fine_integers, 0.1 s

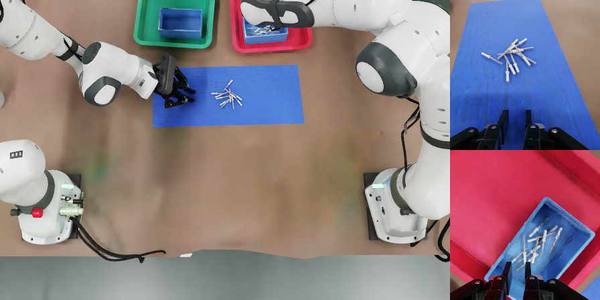R 554 -113 71, 2 1 -100, -73 -68 -2, 20. L 313 104 17, -7 -69 -72, -99 11 0, 24. Camera -158 -23 1257, 23 1 -97, 0 -100 -1
55385,-11320,7099,-28662,12409,-184,1981,31326,10407,1721,16627,-18483,6743,2404

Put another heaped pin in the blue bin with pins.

50548,-10360,11271,-29187,11747,-40,2002,31417,10449,1523,16679,-18452,6686,2432
